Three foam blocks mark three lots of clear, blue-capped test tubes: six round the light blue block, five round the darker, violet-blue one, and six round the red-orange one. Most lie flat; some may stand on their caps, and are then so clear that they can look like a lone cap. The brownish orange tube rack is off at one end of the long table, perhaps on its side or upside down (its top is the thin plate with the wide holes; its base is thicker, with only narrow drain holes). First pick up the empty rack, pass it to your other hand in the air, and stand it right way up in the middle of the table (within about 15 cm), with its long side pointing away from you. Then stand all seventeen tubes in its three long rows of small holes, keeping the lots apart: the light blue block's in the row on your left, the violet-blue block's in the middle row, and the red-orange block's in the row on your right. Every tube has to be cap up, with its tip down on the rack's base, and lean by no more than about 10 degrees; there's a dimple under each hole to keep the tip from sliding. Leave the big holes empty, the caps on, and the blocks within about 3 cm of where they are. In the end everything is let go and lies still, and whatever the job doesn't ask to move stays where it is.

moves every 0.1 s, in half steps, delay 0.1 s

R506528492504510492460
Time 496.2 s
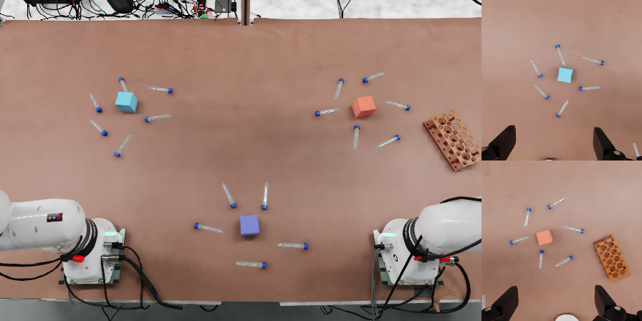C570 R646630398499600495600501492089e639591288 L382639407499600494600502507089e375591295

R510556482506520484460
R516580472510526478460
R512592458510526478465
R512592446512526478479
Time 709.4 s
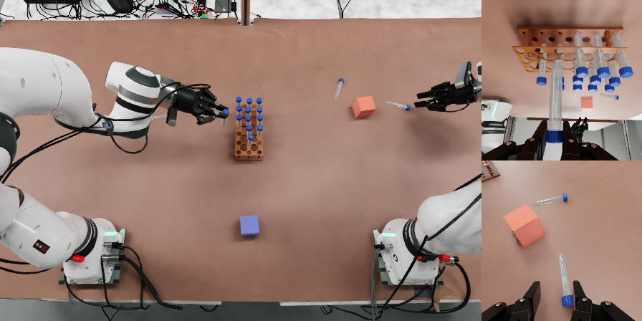C570 R669743400434570525545511588042e655609322 L489711369585552497503501600020e391594298

R516534504508482496500 L554484502502498478490
R516532504506484496500 L550484504504498480490
R516532504506486496500 L548484504504498482490
R516532506504488496500 L546484502504500482490
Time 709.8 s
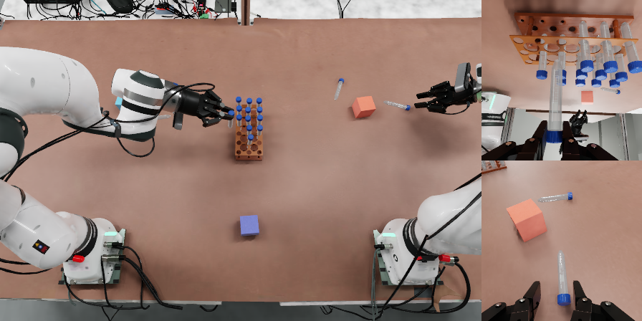C570 R670744400433570525539504592042e656610323 L493711368588548498501502600020e392595300

R516532506504488496500 L546484502504500482490
R516532506502490496500 L542484504504500484490
R516532508500492496500 L536484506506498486490
R516530508498494498500 L532482508506500488490
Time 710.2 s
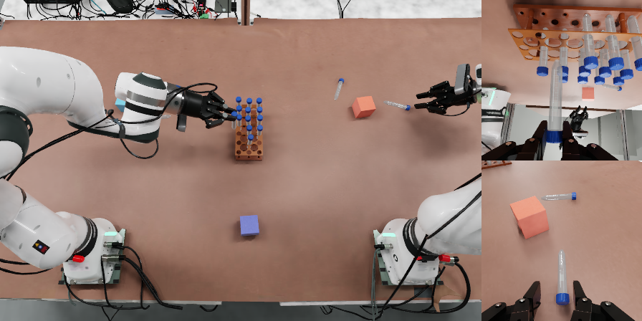C570 R670744400433570525535500594042e656611323 L496711367589545498501503600020e393595301

R516530508 L530482506506500488490
R516528506 L528482508506500488490
R516528506 L528482506506500488490
R514526504 L522486506504500490490
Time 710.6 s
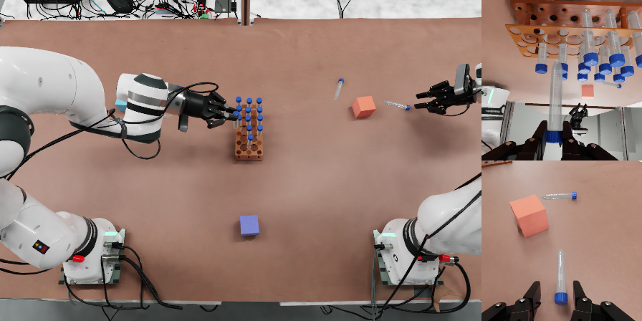C570 R670745400433570525534499594042e657611324 L497711368590543498501502600020e394596301

R510520502 L514492506502500494490
R506512498 L504496506
L498498506
R498492496 L496498504
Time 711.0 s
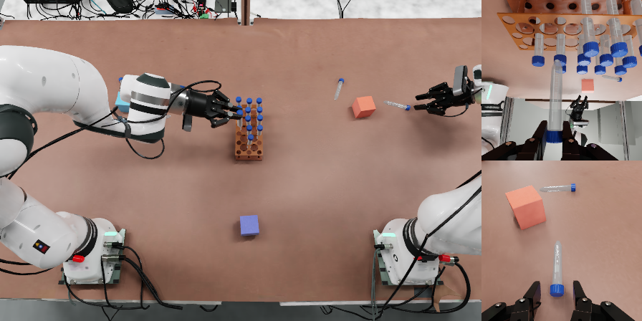C570 R672749401434571523533500594042e658614327 L500709368592540499501501600020e394596302

R496488496
R498490496
R498490496 L500500496
R498490496 L500500496
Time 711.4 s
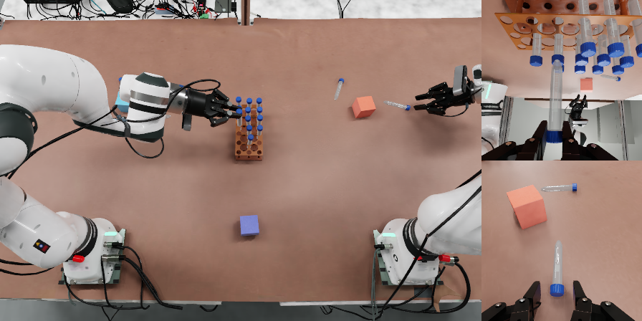C570 R672749401433571522532501595042e658615327 L500709369592540499501501600020e394596302

R498490496
R498492496
R498492496
R496494496
R496498494
R496500494
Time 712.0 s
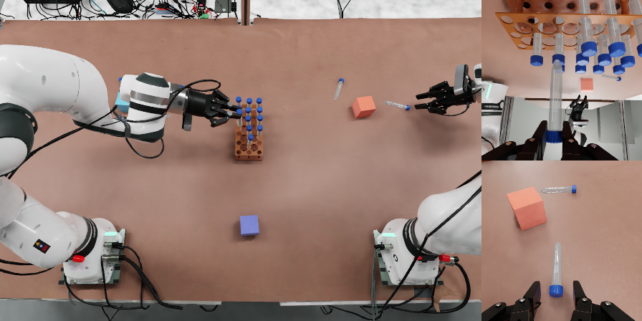C570 R672748401433571523532500595042e658614326 L500709369592540499501501600020e394596302

R498502494
hold
hold
hold
